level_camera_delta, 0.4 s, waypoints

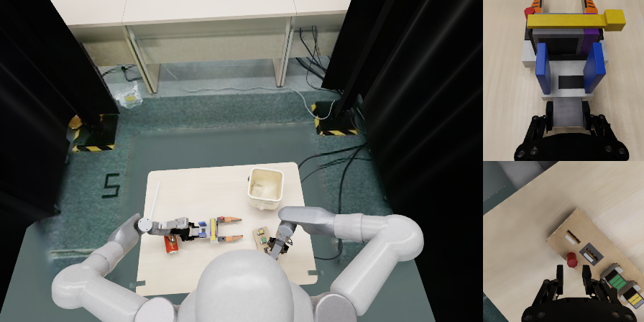R 128 1219 197, -12 97 -23, -88 0 48, 25. L -238 1273 289, 77 64 6, 8 -1 -100, 36. Camera 1299, -1 89 46, 100 2 0

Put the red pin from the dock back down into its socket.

R497526492500500500499 L500500500500500500464
